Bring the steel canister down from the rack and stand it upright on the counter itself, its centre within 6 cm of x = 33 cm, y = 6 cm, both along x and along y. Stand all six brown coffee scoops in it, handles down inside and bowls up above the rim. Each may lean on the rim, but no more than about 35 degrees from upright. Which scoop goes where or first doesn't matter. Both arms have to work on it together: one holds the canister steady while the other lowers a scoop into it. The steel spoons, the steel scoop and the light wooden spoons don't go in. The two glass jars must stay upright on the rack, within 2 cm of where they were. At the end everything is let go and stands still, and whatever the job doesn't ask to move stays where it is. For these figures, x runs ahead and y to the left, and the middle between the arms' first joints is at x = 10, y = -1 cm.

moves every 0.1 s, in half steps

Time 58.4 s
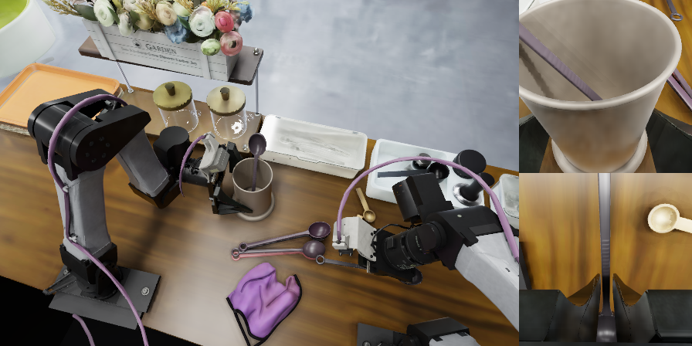C558 R556661294463593506520501598011 L498660336598507479479501402084

hold
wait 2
R499480513503494493490
R495462524505486487490
R491440543509476477490
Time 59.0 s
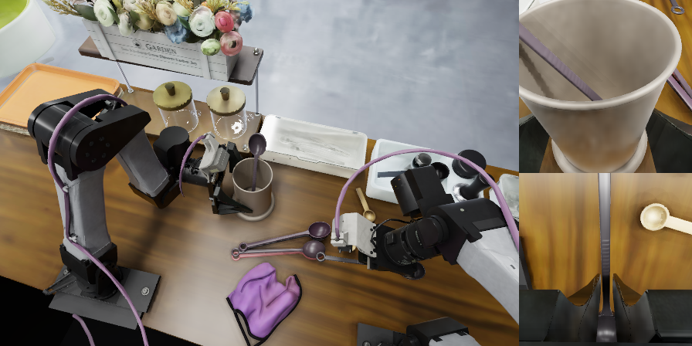C558 R556656296467594507516498599011 L498660336598507479479501402084

R488432550510470469490
R488430556513468464490
R488432558514466462490
R486438558516466462490
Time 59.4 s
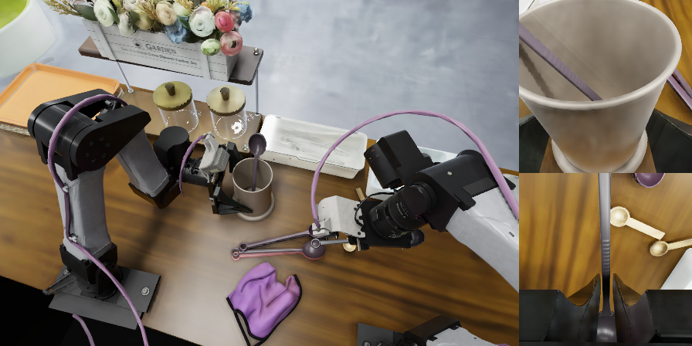C558 R552642304481598508496491599011 L498660336598507479479501402084

R484442561516466462490
R481446561518466461490
R477448562518466461490
R472450561518466459490
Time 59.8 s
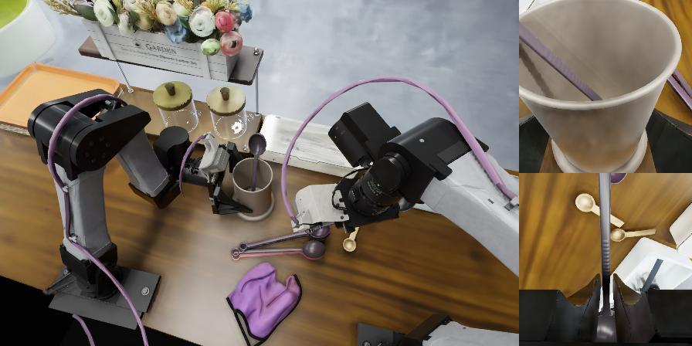C558 R546632314496599515475485596011 L498660336598507479479501402084

R468452562520464459490
R464454561520464461490
R462456559520464461490
R455458559522464460490
